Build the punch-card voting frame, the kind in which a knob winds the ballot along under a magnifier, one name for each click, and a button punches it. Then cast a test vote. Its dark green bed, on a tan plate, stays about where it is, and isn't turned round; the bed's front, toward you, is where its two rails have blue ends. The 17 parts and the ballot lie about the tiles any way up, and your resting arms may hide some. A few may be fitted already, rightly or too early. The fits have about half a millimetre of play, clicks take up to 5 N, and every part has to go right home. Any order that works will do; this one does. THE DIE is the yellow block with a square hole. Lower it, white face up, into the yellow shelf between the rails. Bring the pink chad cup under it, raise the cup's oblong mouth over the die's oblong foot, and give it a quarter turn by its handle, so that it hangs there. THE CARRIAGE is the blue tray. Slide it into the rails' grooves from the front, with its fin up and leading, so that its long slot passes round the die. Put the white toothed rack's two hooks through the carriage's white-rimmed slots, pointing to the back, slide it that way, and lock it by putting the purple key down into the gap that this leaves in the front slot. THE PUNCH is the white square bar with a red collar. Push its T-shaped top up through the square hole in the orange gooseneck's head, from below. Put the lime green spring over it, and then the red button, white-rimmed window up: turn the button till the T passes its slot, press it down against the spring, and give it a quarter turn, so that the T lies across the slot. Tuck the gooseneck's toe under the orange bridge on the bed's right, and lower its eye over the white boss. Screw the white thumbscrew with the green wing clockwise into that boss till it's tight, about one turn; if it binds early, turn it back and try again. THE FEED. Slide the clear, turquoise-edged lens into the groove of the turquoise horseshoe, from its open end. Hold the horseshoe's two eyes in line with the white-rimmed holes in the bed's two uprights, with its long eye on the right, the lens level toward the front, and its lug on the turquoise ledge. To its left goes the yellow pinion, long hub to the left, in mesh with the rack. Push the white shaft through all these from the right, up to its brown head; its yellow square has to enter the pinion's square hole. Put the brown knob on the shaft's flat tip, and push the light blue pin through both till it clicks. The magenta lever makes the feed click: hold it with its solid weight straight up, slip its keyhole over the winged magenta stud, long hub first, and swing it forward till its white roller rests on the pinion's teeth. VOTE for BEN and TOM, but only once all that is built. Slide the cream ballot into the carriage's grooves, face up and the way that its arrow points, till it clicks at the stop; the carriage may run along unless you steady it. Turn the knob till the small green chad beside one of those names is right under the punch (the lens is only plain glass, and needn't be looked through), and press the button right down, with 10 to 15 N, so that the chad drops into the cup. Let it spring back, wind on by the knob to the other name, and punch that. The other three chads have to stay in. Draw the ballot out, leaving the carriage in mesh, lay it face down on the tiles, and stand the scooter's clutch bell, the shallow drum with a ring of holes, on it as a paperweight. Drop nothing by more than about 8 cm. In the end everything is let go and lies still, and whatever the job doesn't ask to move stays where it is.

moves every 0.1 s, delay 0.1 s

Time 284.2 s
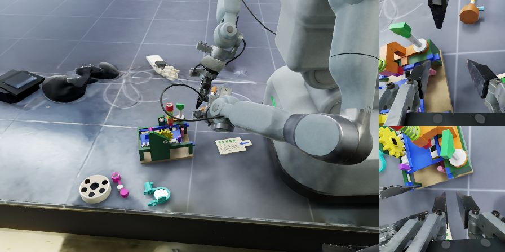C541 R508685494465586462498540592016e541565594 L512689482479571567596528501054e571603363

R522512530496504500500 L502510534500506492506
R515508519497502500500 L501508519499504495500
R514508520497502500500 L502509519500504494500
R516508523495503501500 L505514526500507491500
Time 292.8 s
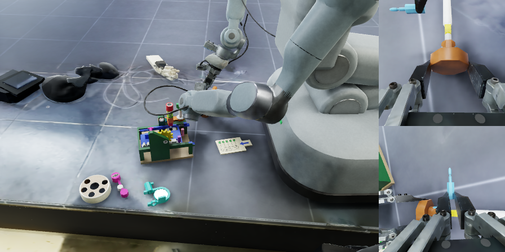C541 R510705539460590483520526594009e551562600 L517711521519570568597498475048e546614407

R478510514511500498492
R483511513510500498492
R486510508508499498492
R488509509508500499492
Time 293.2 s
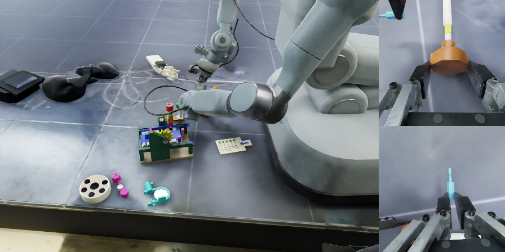C541 R503710543463593496519512597009e544565596 L517711521519570568597498475048e546614407

R491506506506500500492
R494506504503500500492
R496506505503500499492
R498507505503500499492
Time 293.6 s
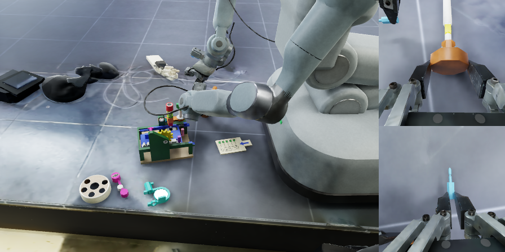C541 R501713544464593502519506598009e540568593 L517711521519570568597498475048e546614407

R498507503503500500492
R498508504503501499492
R498506503
R498502503
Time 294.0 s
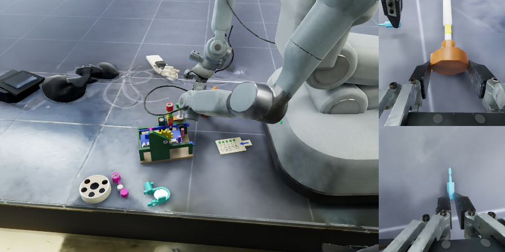C541 R500715544465593504520503598009e539570591 L517711521519570568597498475048e546614407

R499501502
hold
hold
R499500502
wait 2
R499503501500500501492
R499506500500500502492
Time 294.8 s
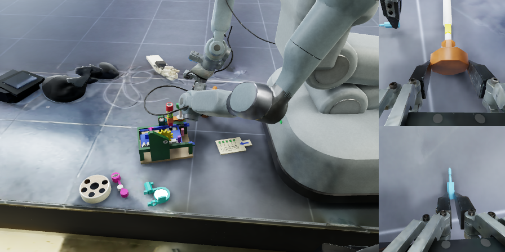C541 R500716545464593505520503598009e539571591 L517711521519570568597498475048e546614407

R500505499
R501504499
R499503500
R499502500
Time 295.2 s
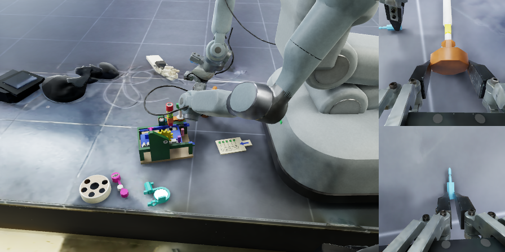C541 R500718545463593505520503598009e539572590 L517711521519570568597498475048e546614407

hold
hold
hold
R500500499500500501514
R500500499500500501510
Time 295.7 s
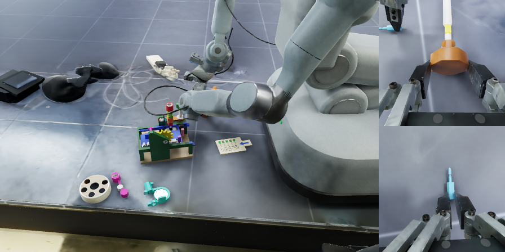C541 R500718545463593505520503598010e539572590 L517711521519570568597498475048e546614407

R501501499500500500507
hold
hold
hold
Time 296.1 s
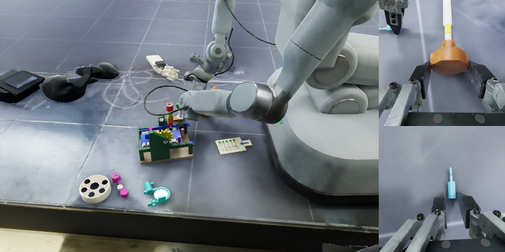C541 R500718545463593505520503598018e539571590 L517711521519570568597498475048e546614407

R502495500
R504490500
R506483499
R508480498
R505487497
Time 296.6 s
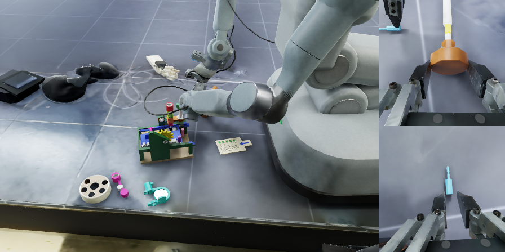C541 R502713545463593505520502598018e540569592 L517711521519570568597498475048e546614407

R502495496
R500498498
R499499500
hold
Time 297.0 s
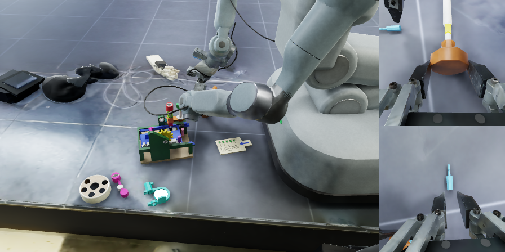C541 R503711544463593505520503598018e541568594 L517711521519570568597498475048e546614407

hold
R502495500499503499500
R504491501498506499500
R505489501497512498500
R507490501496516497500
R508491502495517498500
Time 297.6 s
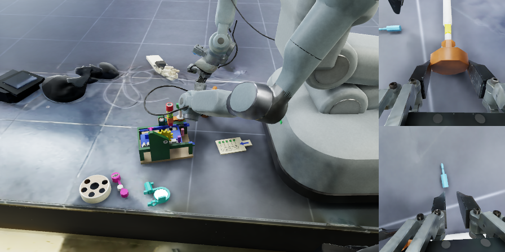C541 R505708545467594507536506593018e544566596 L517711521519570568597498475048e546614407

R511492505495518498500
R512493507495518497500
R511494507495517497500
R512495509495517497506
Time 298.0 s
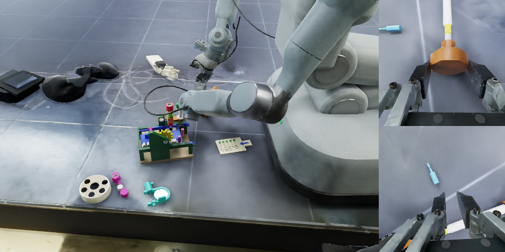C541 R509705548473596509560510580018e549564599 L517711521519570568597498475048e546614407

R514495510495518497506
R514495512495518498509
R515496512495517498506
R516497513496517497507
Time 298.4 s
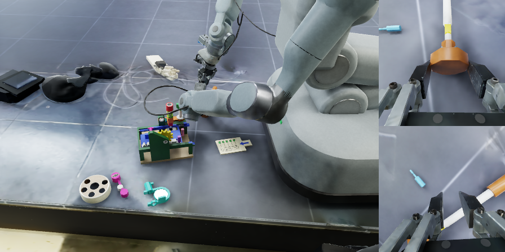C541 R514703553479598508579512560027e555561602 L517711521519570568597498475048e546614407

R515496513496518497505
R514497513495518497507e523496508
R514498514495517497505e525497507
R514499513496518497506
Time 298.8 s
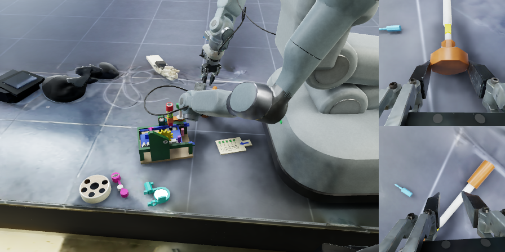C541 R520701559486599506592511537034e564560605 L517711521519570568597498475048e546614407

R513500514496518498505
R512501512495518498500
R514503514495519497500
R511504512495520497500
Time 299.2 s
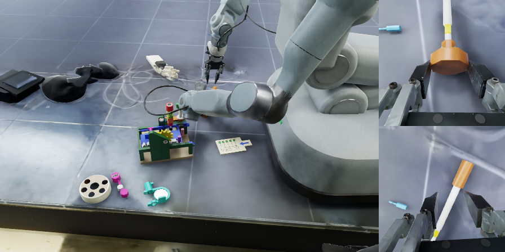C541 R524701563491600502599509512038e578563607 L517711521519570568597498475048e546614407

R510505511496519497500
R505503508498511498500
R503504505498511498500
R503506503497513498500e525522488
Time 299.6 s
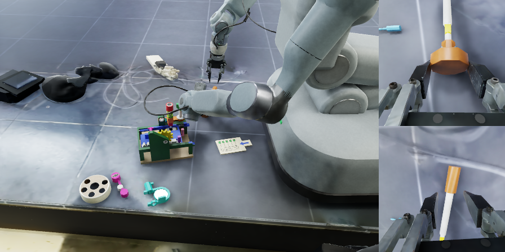C541 R525702566495600499599505491038e590570604 L517711521519570568597498475048e546614407

R504507504497512498500
R502506504498508499500
R500506504499506499500
R502508501499506499500e515519487
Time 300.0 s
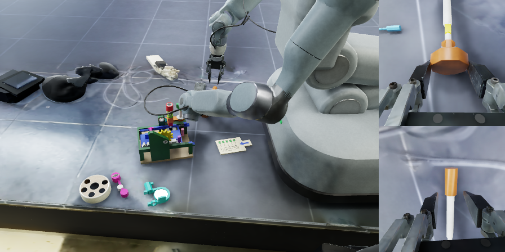C541 R526705567497600496598502479038e596576601 L517711521519570568597498475048e546614407

R501505501499503499500e517519487
R502503500
R499500502
hold
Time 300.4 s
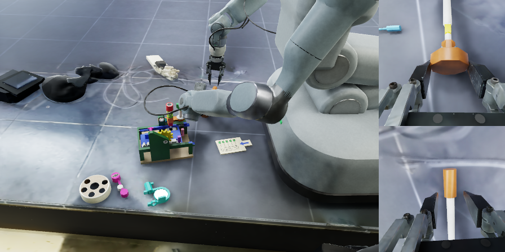C541 R526706568497600496597502476038e600581598 L517711521519570568597498475048e546614407

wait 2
R501507499500501501500
R502513499
R503514499e512518485
R500512500e513520483
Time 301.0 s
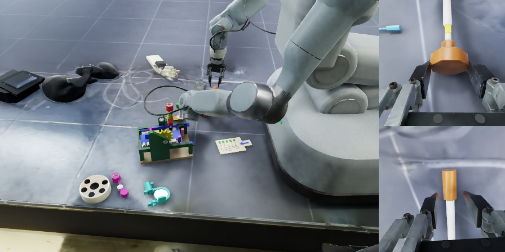C541 R526710568497600496597502476038e601584596 L517711521519570568597498475048e546614407

R499509499
R500508502
R499507501e508514487
R499507500e511516484
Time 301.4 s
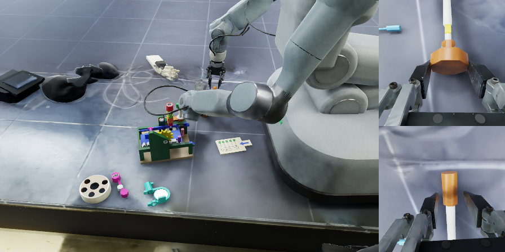C541 R526713568496600496597503476038e604590591 L517711521519570568597498475048e546614407

R500506499
R499505502
R499503501500500501462
R499502500500500501462e504504495
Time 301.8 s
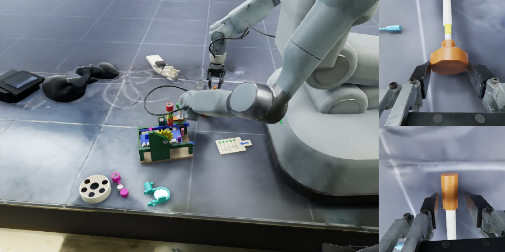C541 R526715567496600496597503475027e606593588 L517711521519570568597498475048e546614407

R501501500500500500474e503504496
R501501499500500500479
R501501499500500500479
R501501499500500500479
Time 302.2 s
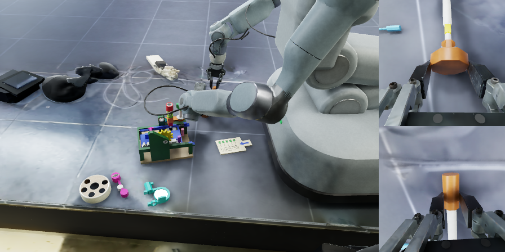C541 R526715567496600496597503475022e607594587 L517711521519570568597498475048e546614407

R501500499
R501500499
R501501500
R501501500
R501500499 L499500498
R500500499 L499500496
R500501500 L498500494
R500501500 L498500492
R500500500 L498500493
R500500500 L499500493
L498499491
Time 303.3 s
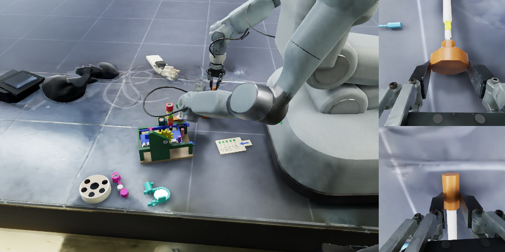C541 R526715567496600496597503475022e607594587 L516711518519570568597498475048e546614405

R501500500 L498499489
R500500500 L499499493
R500500500 L499499495
L499499494
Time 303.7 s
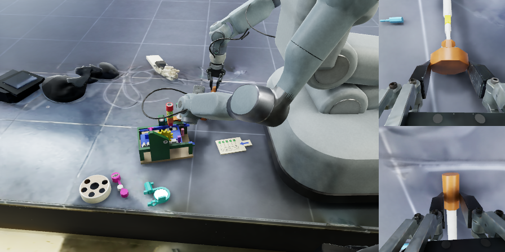C541 R526715567496600496597503476022e607594587 L516711515519571568597498475048e545613403

L499499493e495496493
L499499493e495496493
L499498493
L500498494
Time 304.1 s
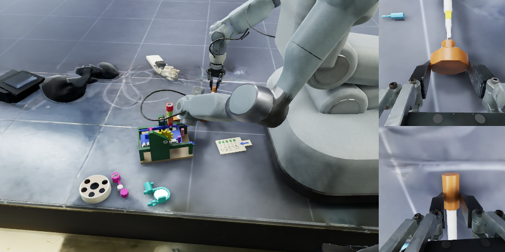C541 R526715567496600496597503476022e607594587 L515711513519571568597498475048e544612401

L501498497
L502498500
L502498501
L502498501
L502498501
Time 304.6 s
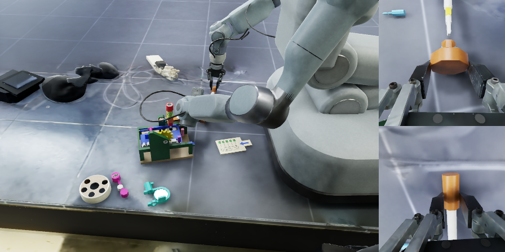C541 R526715567496600496597503476022e607594587 L514711512519571568597498475048e544612400

L502499502
L502499502
L501499502
L501499502
L501499502
L500499502
L500499502
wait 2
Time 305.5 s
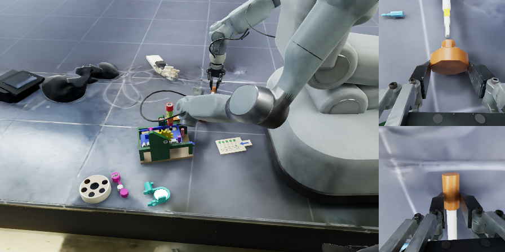C541 R526715567496600496597503476022e607593587 L515710512519571568597498475048e545611398

hold
R499489499 L499490495
R497478499 L497481489
R480464496501495504490 L494471477501496500490
R467456492502491507490e499491508 L492463469502493500490
R464463488501492507490e494499503 L495470467502493501490
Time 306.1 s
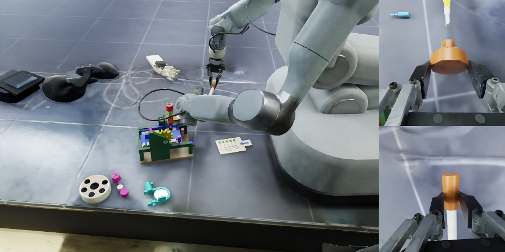C541 R522704566494600497598505481022e606591590 L514701502516571569598497480048e547609388

R465473487500494505490 L496476474502495501490
R465477490501494505490 L498481474502495500490
R462480490501495505490 L495485471502495500490
R464484488501495504490 L496489468501496500490
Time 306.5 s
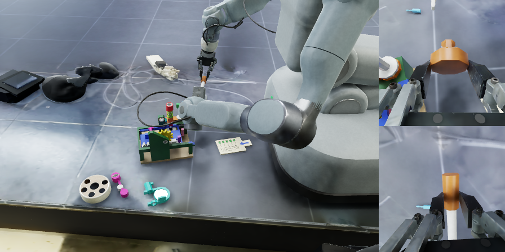C541 R508694560488599496599511490022e600592590 L512694488510569572599497489048e553604372

R462485489501495504490 L496490468501496501490
R477490494501497503490 L497493482
R476492494501498503490 L498496482501497500490
R470492490501496503490 L497494475501496500490
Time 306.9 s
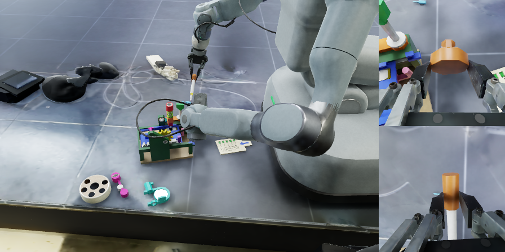C541 R500692557486599497599514494022e593595589 L512691480507568573600498492048e558601365

R461489488500496504490 L494497463500495500490
R476493494500498502490 L496496481e512496490
R477495494501498502490 L497499481501498501490e512497492
R470495491501496503490 L497499474501497500490
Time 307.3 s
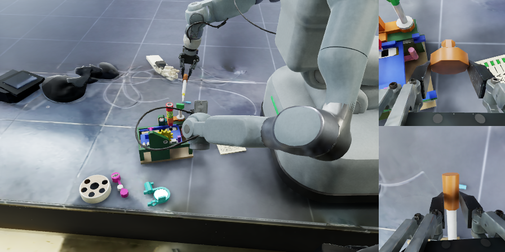C541 R490689553484599497599516499022e586598587 L511691470504567574600498497048e562597359

R461492487500495504490 L495502463500495500490
R476495495501498503490 L495501479500497500490
R477497494501498503490e482500499 L497504479500497500490
R471499490501496503490e476501496 L496503473501496500490
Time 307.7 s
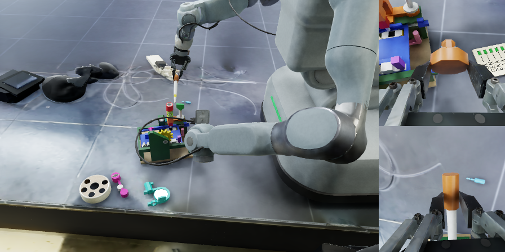C541 R479688548481598496598520504022e577601584 L510691460501566575600498501048e566594355

R462496488501495504490 L495508461500495500490
R463499485501494505490 L494510463500495500490
R465503484501493505490 L494512464500494500490
R467505484501493505490 L495512464500494500490
